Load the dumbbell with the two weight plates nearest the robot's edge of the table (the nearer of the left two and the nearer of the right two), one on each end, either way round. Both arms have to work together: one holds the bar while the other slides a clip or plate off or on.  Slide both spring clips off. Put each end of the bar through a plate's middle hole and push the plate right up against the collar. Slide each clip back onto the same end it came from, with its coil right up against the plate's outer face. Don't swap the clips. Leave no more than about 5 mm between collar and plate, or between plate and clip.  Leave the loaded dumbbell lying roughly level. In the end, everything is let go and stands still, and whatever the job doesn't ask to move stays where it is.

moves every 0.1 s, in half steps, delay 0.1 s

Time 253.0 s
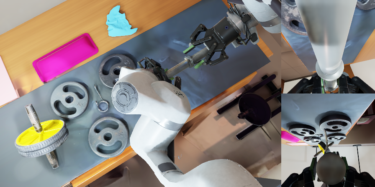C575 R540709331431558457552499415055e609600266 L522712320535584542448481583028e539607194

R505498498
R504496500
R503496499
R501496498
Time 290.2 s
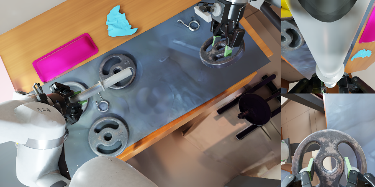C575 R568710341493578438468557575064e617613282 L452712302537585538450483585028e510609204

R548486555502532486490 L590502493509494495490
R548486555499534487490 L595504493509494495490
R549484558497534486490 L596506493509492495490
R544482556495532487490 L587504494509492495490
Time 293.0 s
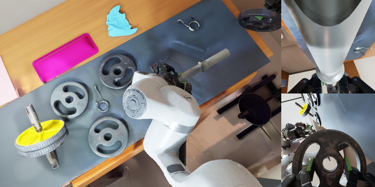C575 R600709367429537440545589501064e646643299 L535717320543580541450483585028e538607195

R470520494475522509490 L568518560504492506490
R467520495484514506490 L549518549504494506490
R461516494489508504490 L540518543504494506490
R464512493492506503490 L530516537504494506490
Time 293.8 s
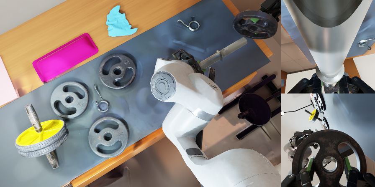C575 R597713365422527444541590486064e648642299 L551718330543580542449484584028e544615199

R476508496 L503512514504496506490
R474512495 L497512512504496506490
R471514492 L494510508504494506490
R469516491 L494510508504494506490
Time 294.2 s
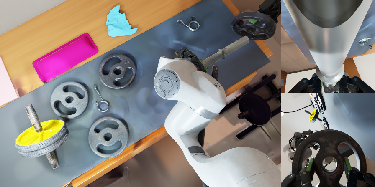C575 R596714364422526444541590486064e648642299 L553718331543580542449483584028e544617200

R469514491 L494510508504494506490
R475510493 L497510507504496506490
R480506496 L500508504
R484502497 L501504503
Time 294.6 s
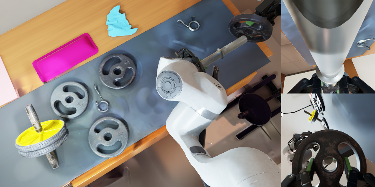C575 R594716363422526444541590485064e647641299 L552719332541580543448481583028e545617200

R486500498
R487502499 L499496502
R492504499 L497496503
R496504498 L497496501
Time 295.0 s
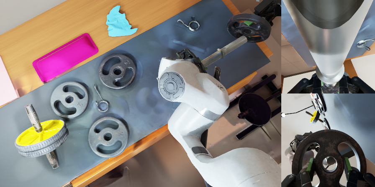C575 R592715363421525444540590483064e646641299 L552720332540580544448480583028e546618200

hold
hold
hold
hold
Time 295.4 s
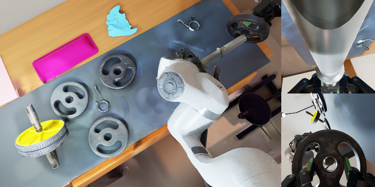C575 R592716363420524445539590484064e646641299 L552720333540580545447480583028e546618200

hold
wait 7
R494500498497494503490
R487502494493490506490
R481502489493490506490
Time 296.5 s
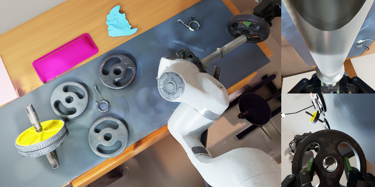C575 R592716363421525444540590484064e646641299 L552720332540580545447480583028e546618200

R476506490494490504490
R479508489495494502490
R486506487497496503490
R498504484
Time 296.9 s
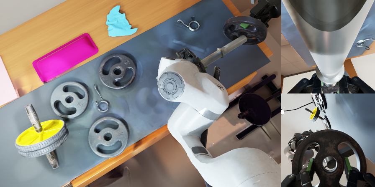C575 R589716361423523441539591484064e644642299 L552720332540580544448480583028e546618200

R507504479
R513504475497502503490
R516500472497508503490
R516496472497516501490
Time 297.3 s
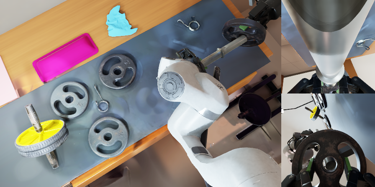C575 R589717359423522441538591484064e644641299 L552720332540580544448480583028e546618200

R516492474497522501490
R512490477498526499490
R508488475497528501490
R506490476497528501490
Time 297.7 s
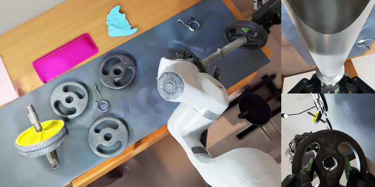C575 R590717357417522448537591479064e645634297 L552720332540580544448480583028e546618200

R504490476497528501490
R505490474499528502490
R505490474500526500490
R505490474500526500490
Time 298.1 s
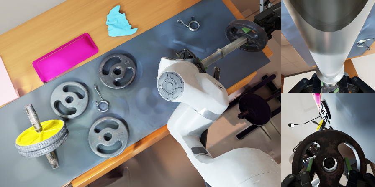C575 R590717357410521461533591474064e646625293 L552720332540580544448480583028e546618200

R505490474498526499490
R505490474498526499490
R505490474500526500490
R503490473500524500490
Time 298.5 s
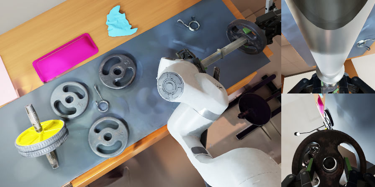C575 R590717356406521475529591469064e646618290 L552720332540580544448480583028e546618200

R503488473500524500490
R499488476500524500490
R496490479500524500490
R492490479501522498490
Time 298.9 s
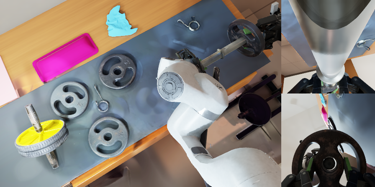C575 R589717356403521488524590464064e646613286 L552720332540580544448480583028e546618200

R488490482501522498490
R490488483502514496490
R492488483503506497490
R496486485
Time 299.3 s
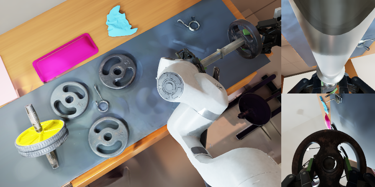C575 R588717355402521500519590461064e646609283 L552720332540580544448480583028e546618200

R497488488
R497488488
R497488488
R497488488
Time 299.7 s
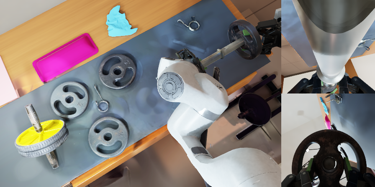C575 R588717355402521501519590461064e646608282 L552720332540580544448480583028e546618200

R498490490
R501494492
R505498493
R506500496
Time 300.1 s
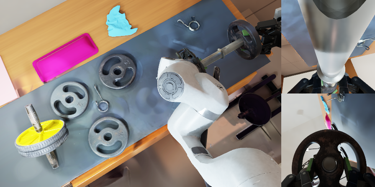C575 R587716354402521501519591462064e645606281 L552719332540580545448480583028e546618200

R506504496
R503504497
R503504497
L496502500
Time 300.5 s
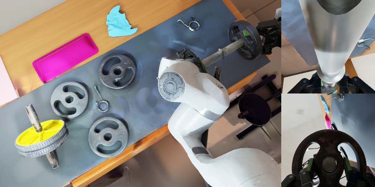C575 R588715353402522501520591463064e646606280 L553720332540580544448480583028e546618199

L496502500
L493502501
L493500501
L493500501
L495500502
R491500505 L495500502
R481498509 L495500502
R473498512497498501490 L495500502
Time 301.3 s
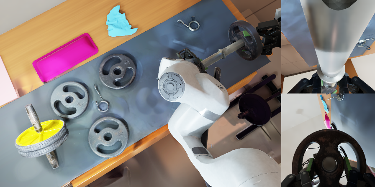C575 R588715353402522500520591463064e646606280 L553720332540580544448480583028e546618200

R467498516497496501490
R461500509
R456502505 L507500499
R452504499 L512500498
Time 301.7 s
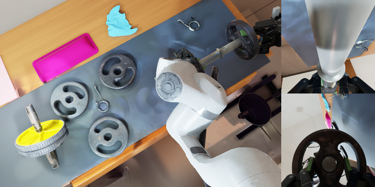C575 R584714353402521498520591464064e645606280 L551720332540580545447480582028e545618200

R451506497 L512500498
R453508493496504498490 L511502496
R453506493496506498490 L511504496
R455502494496508498490 L509504495
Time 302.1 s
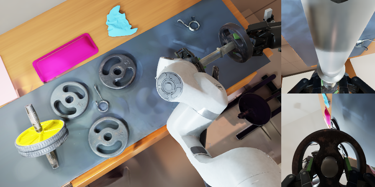C575 R578715350402521494522591464064e643606281 L551719333540580545447480582028e546618200

R454498496498510499490 L504504495
R453494497500512500490 L505502498
R454490500500514500490 L506500501
R463488504502514501490 L506500501
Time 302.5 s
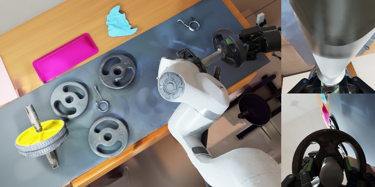C575 R573716346403521492523590463064e641606280 L552719332540580545447480583028e546618200

R469488506502512501490 L511498500499502497490
R473486508502510501490 L513498501
R479488513502512501490 L510498502
R479488513502510501490 L508498501
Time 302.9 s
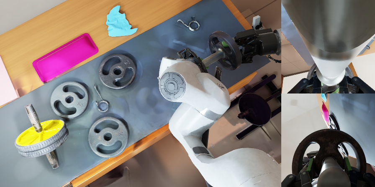C575 R569716343403521492523590463064e640605280 L553719332540580545447480583028e546618199

R475488509502510501490 L508498501
R472488505502508501490 L508498501
R469488502501508503490 L508498501
R464488498501508503490 L508498501
R460488496501506503490 L510498502
R462488497501506503490 L510498502
R463488495501506503490 L510498502
R465488496501506503490 L511498500
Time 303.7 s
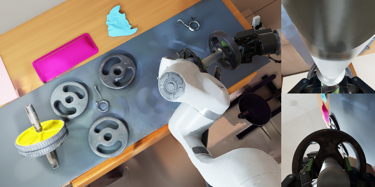C575 R569716344403521492523590462064e640605280 L553719332540580545447480583028e546618200

R465486496501506503490 L513498501
R465488496501506503490 L513498501
R465488496501506503490 L513498501
R465488496501506503490 L513498501
R465486496501506503490 L513498501
R467508497500504504490 L511518500502502496490
R468528497499502506490 L508538501502502494490
R470546498497498507490 L508556501503502493490
R471560501496496509490 L506568502506502492490
R474564504496496509490 L505570504507502494490
R475562507498494510490 L503566508509502495490
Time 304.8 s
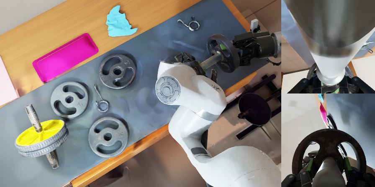C575 R569722342403521492522589461064e640608282 L553725331543579545446483582028e545620201

R478552510498494510490 L502554510508502497490
R479540513498494510490 L503544512510502498490
R481528514498494510490 L503530512509502499490
R484518513499496508490 L503522512509502499490e512524507
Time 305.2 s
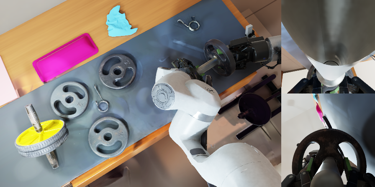C575 R568730342402519490522589460064e640614287 L553733331544577546445483582028e545623204

R491528511498498504490 L504514511506502501490e514520504
R497538512500500500490 L505510509506502501490
R501550509500500496490 L506508507506504502490
R501552509 L506508507506504502490
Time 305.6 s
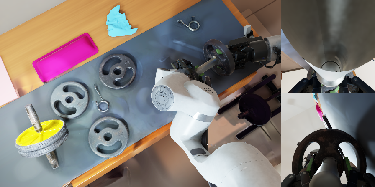C575 R568731343402518489521589460064e641616289 L553734331545576547445483581028e545624204

R504560511499502493490 L504510506
R507568509499502491490 L504510506
R509574510500502489490 L504508506
R511580511498502488490 L504508506
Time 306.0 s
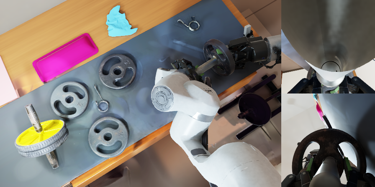C575 R568731343402517489521589460064e641617289 L553734332545576547445482582028e546625204

R512586512499502487490 L504508506
R515590511500504485490 L504508506
R517596512498504484490 L505508504
R517598512498504484490 L505508504
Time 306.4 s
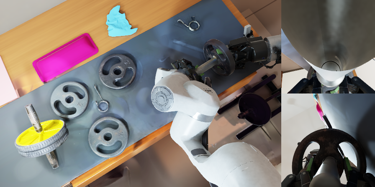C575 R568731343402517488520589460064e641617289 L553735332545576547446481582028e546625204

R517598512498504484490 L505508504
R517598512498504484490 L505506504
R517598512499504482490 L505506504
R517598512499504482490 L505506504
R515598511499504482490 L505506504
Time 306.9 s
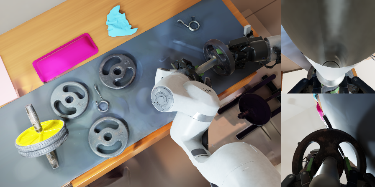C575 R569731343402517488520589460064e641617289 L553735332545576548446481582028e546625204

R515598511499504482490 L505506504
R515598511499504482490 L505506504
R515598511499504482490 L505506504
R513594499498502484490 L504506502
R511592489498500484490 L503506499
R511588489497500486514 L503506499
R511584489497500486511 L503506499
R523576492499500487511 L503506499
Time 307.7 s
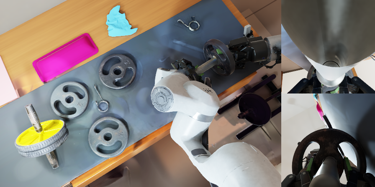C575 R569731343402517488520589460065e641617289 L553735332545576548446480582028e546625204

R533570494498500488508 L503506499
R551560492498500490500 L503506499
R565554491498498490500 L501506498
R583552499496500489500 L498504499
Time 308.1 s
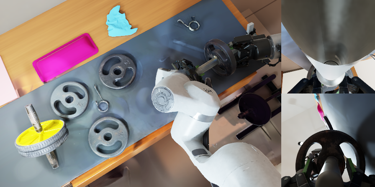C575 R572730345402517488520590461075e642617289 L553735332545576548446480582028e546625204

R595550508496500489500 L498504499
R578552505496502489500 L498504499
R576544504493502491500 L498504499
R574534501491500490500 L498504499
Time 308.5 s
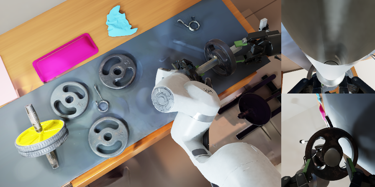C575 R584727348402516489519591463075e646617289 L553735332545576548446480582028e546625204

R566532498491500490500 L498504499
R548512499487504475500 L498504499
R529494499482508460500 L498504499
R512504492484506461500 L498504499
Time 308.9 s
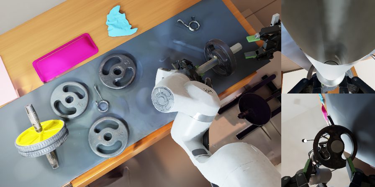C575 R593722350402516489520590461075e649615287 L553735332545576548446480582028e546626204

R499496487484510452500 L498504499
R494496482482512445500 L498504499
R492496479481514437500 L498504499
R491490481483516434500 L498504499
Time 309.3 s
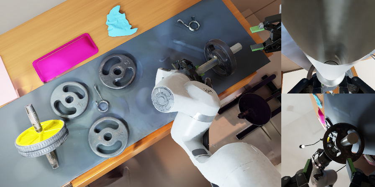C575 R592711352406531489533583455075e645604278 L553735332545576548446480582028e546626204

R487490484485516435500 L498504499
R487492486486518435500 L498504499
R486500487486518435500 L498504499
R487508490488518436500 L498504499
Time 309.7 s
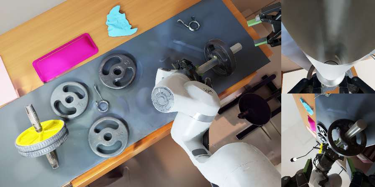C575 R588700352417555490551569449075e639592263 L553735332545576548446480582028e546626204

R485512494487518438500 L498504499
R483514499489518439500 L498504499
R478518501491518440500 L498504499
R473518508493518440500 L498504499
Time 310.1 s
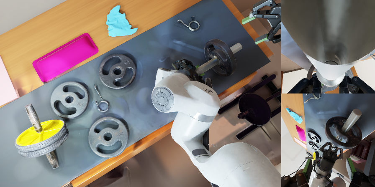C575 R583693349435575488565548441075e635586252 L553735332545576548446480582028e546626204

R465520511492516442500 L498504499
R458522517494516443500 L498504499
R452526521493516445500 L498504499
R447530521493516445500 L498504499
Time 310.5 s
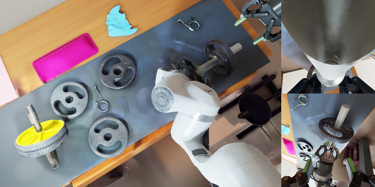C575 R579689346458590486572524435075e632584248 L553735332545576548446480582028e546626204

R440540518490516448500 L498504499
R435548515487514449500 L498504499
R428570515485516450500 L498504499
R422588514484518452500 L498504499
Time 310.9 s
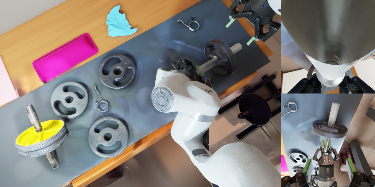C575 R573687344482597483570501429075e627586249 L553735332545576548446480582028e546626204

R426612510483520462500 L498504499
R432630506483522473500 L498504499
R443640502485522480500 L498504499
R457644499488518488500 L498504499
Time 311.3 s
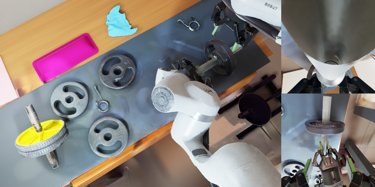C575 R564695340497597475560482422075e620591256 L553735332545576548446480582028e546626204

R464642493490516493500 L498504499
R466630494494512499500 L498504499
R464630493499510502500 L498504499
R464630489502508505500 L498504499
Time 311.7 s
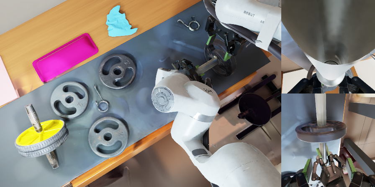C575 R563708338500595469554473420075e615595262 L553735332545576548446480582028e546626204

R466618488502506505500 L498504499
R468612484503504503500 L498504499
R471602487 L498504499
R470596489505504504500 L498504499
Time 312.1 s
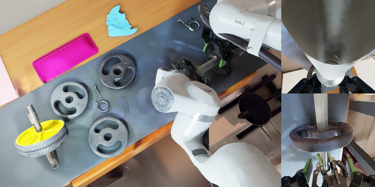C575 R562717336500595468553473419075e614597264 L553735332545576548446480582028e546626204

R472592490504504506500 L498504499
R473586491502504505500 L498504499
R475580493 L498504499
R476578496 L498504499
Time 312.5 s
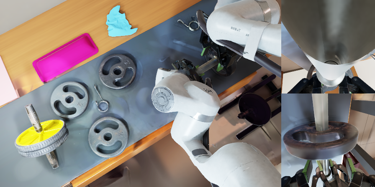C575 R562722334499595468552473419075e613598265 L553735332545576548446480582028e546626204

R476578496505502504500 L498504499
R474580495505502504500 L498504499
R475578493505502504500 L498504499
R476572494 L498504499
